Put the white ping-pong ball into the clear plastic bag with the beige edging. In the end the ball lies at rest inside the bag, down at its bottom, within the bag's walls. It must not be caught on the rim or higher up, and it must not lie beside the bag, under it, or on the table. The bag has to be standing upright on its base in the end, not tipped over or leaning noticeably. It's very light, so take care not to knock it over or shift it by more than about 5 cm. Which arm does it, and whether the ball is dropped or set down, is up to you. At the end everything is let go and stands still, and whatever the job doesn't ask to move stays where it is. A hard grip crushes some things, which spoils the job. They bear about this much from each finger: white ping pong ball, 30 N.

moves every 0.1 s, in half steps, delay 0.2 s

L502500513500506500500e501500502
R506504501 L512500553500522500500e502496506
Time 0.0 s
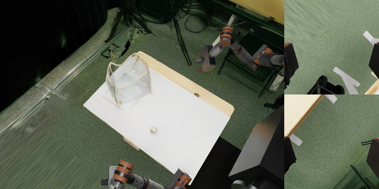C562 R592793461476596516496483598072e672769447 L459793281479597515495483598072e532773265

R506504501 L524498599500542503500e502494513
L544496639498560504500e504492519
L571498665495572504500e505490524
L595498674495580504500e505488526
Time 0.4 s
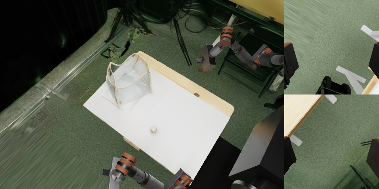C562 R592793461476596516496483598072e672769447 L463793299482596519523485596072e532773267

L618500671494586505500e509486528
L636504655493584508500e512486529
L645510631492580509500e513486528
L641512602490572507500e512486526
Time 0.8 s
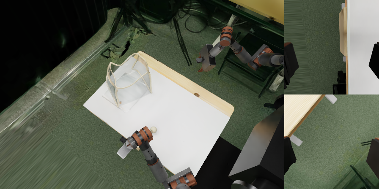C562 R592793461476596516496483598072e672769447 L486794335490597523575492565072e533770272

L623512575491560504500e511486524
L594510549492544503500e509490518
L558506527495524504500e506494511
L524502509498510501500e505498504
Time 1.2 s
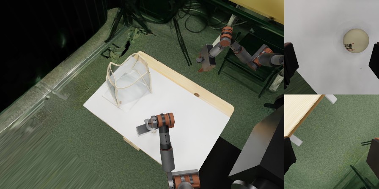C562 R593793461476596516496483598072e672769447 L511797351495598519597500526072e535768276

L508498501
L503498500
hold
L504498502
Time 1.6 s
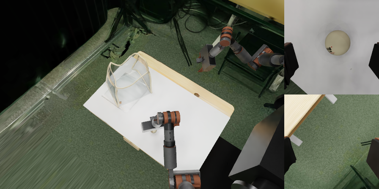C562 R593793461476596515496483598072e672769447 L513797353495598518598501522072e535767277

L504498502
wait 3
L502522506e490506490
L510566513e467516472
L509580506e462518466
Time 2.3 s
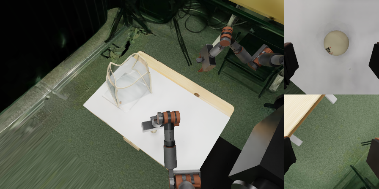C562 R593793461476596515496483598072e672769447 L515798354496598520598500521072e534768276

L502546496e480510480
L499510498
hold
hold
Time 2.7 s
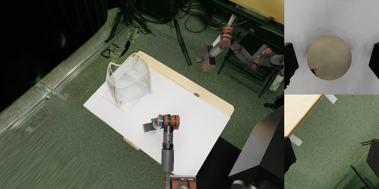C562 R593793461476596515496483598072e672769447 L516809355496598518598500521072e530770272

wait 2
L500500500500500500495
L500500500498500501495
L500500500500500500494
L500500500500500500494
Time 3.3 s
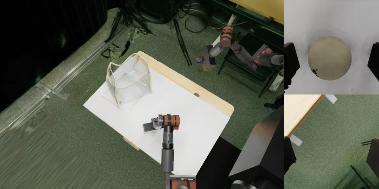C562 R593793461476596515496483598072e672769447 L516809355496598518598500521069e530770272

L499500498500500500494
L500500500500500500494
L502500499500500500494
L500500500500500500494
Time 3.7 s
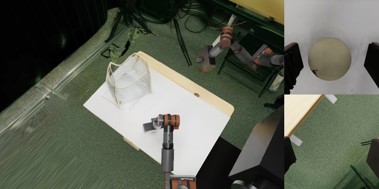C562 R593793461476596515496483598072e672769447 L516809355496598519598500521060e530770272

L500502500500500500494
L500500500500500500494
L500500500500500500494
L500500500500500500494
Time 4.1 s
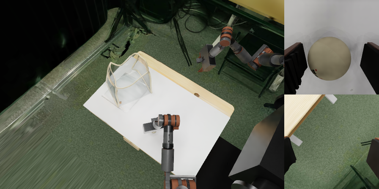C562 R593793461476596515496483598072e672769447 L516809355496598519598500521052e530770272

L500500500500500500494
L500500500500500500494
L500500500500500500494
L500500500500500500494
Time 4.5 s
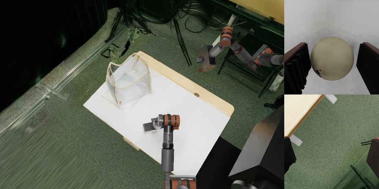C562 R593793461476596515496483598072e672769447 L516809355496598519598500521044e530770272

L500500500500500500494
L500500500500500500494
L500500500500500500494
L500500500500500500495
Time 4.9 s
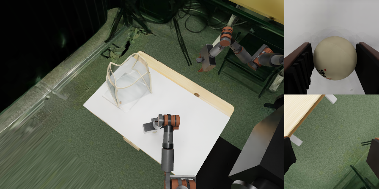C562 R593793461476596515496483598072e672769447 L516809355496598519598500521039e530770272

L500500500500500500507
hold
hold
hold
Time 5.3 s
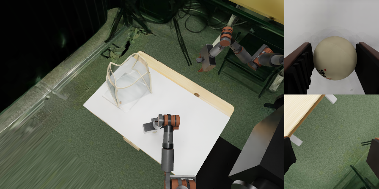C562 R593793461476596515496483598072e672769447 L516809355496598519598500521039e530769273

hold
L492486513503500500500e492492509
L474446552511500504500e468466531
L452394596520498507500e442432556
L437346622527498510500e425400571
L433310630530498510500e423374575
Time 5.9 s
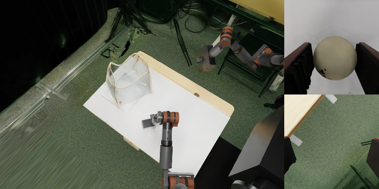C562 R593793461476596515496483598072e672769447 L511798366494596526598500522039e524761279

L438292621532496509500e429362568
L450298600530496507500e441366554
L464332572524496505500e458386537
L481392542515498504500e476426521
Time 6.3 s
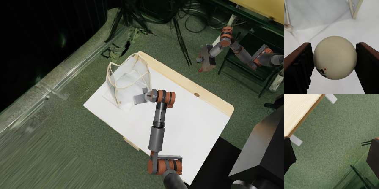C562 R593793461476596515496483598072e672769447 L499757391488588547597501524039e511739291

L494456515e492470509
L498492501
hold
hold
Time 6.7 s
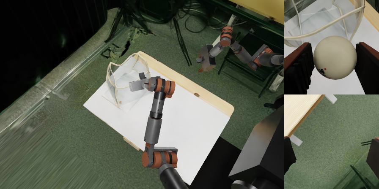C562 R593793461476596515496483598072e672769447 L497743396486584552597500525039e506727295

hold
L495502506502498499500e502498503
L485506526506494498500e506496505
L472512549512490496500e512496509
L463520565516488495500e516496511
L457528572518488494500e520494513
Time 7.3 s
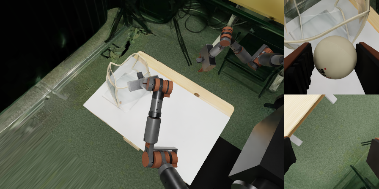C562 R593793461476596516496483598072e672769447 L493745401485582556596498529039e508727295

L452536573519488496500e524494515
L454542569519488496500e525494514
L463548560518490497500e524494512
L473548550514492499500e521494512
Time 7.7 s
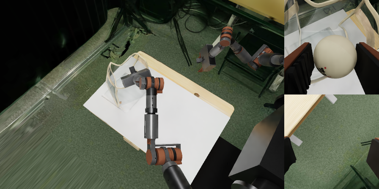C562 R593793461476596516496483598072e672769447 L482752417482573566592490537039e512726298

L483546538510494500500e520494510
L490536527508498501500e516496508
L495522514e510500503
L500510503e504500502
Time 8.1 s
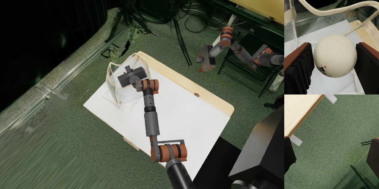C562 R593793461476596516496483598072e672769447 L478761426479566572591486540039e515725300

L501502502
hold
hold
hold
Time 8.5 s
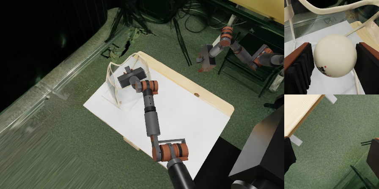C562 R593793461476596516496483598072e672769447 L477762426479566572591486540039e516725300

hold
L500492497502500499514
L501484494502500499513
L501490494
Le489500496
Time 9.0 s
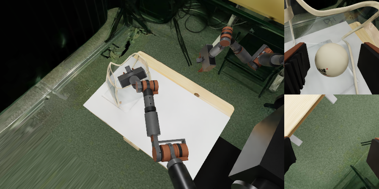C562 R593793461476596516496483598072e672769447 L479760426479566573591485539053e516725300

Le488496497
hold
hold
L500490497e500498500
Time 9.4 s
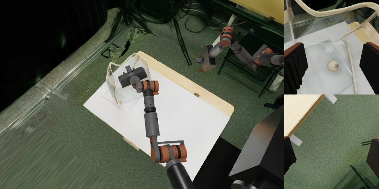C562 R593793461476596516496483598072e672769447 L479760426479566572591486539053e515726299

L504460489e496498498
L509422478e492500496
L510402467e488500494
L512402459e488500494
